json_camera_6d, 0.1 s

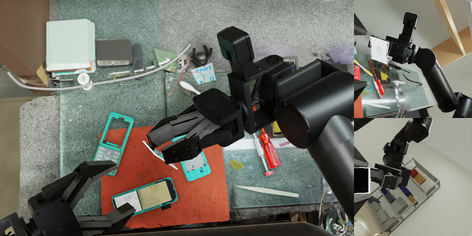R -19 40 661, -85 43 -29, -48 -43 76, 39. L -84 101 643, 83 -42 37, 32 90 30, 66. Camera 898, 0 -23 -97
{"right": {"position": [-0.019, 0.040, 0.661], "rotation": [-0.204, -0.791, -0.578, -0.479, -0.434, 0.763], "gripper": 0.039}, "left": {"position": [-0.084, 0.101, 0.643], "rotation": [0.455, 0.133, -0.880, 0.320, 0.898, 0.301], "gripper": 0.066}}

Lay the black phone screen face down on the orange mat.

{"right": {"position": [-0.016, 0.024, 0.633], "rotation": [-0.108, -0.868, -0.484, -0.537, -0.358, 0.764], "gripper": 0.036}, "left": {"position": [-0.067, 0.078, 0.605], "rotation": [0.420, 0.238, -0.876, 0.332, 0.858, 0.392], "gripper": 0.067}}
